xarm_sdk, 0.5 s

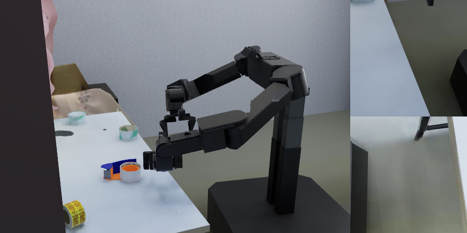R 532 70 113, -2 42 -91, 100 3 0, 99. L 631 214 86, -12 -93 -34, -99 13 1, 99. Base. Camera 881 1665 796, -19 -92 -34, -98 20 0
right.set_servo_cartesian([532.3, 69.6, 112.6, -179.8, -25.0, 91.6])
right.set_gripper_position(842)
left.set_servo_cartesian([630.6, 214.3, 85.6, 178.2, -69.9, -95.6])
left.set_gripper_position(843)
base.move(0.0, 0.0, 0.0)

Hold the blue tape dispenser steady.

right.set_servo_cartesian([532.2, 69.6, 112.4, -179.8, -25.0, 91.6])
left.set_servo_cartesian([630.5, 214.6, 85.7, 178.2, -69.8, -95.6])
base.move(20.1, 14.1, -0.6)
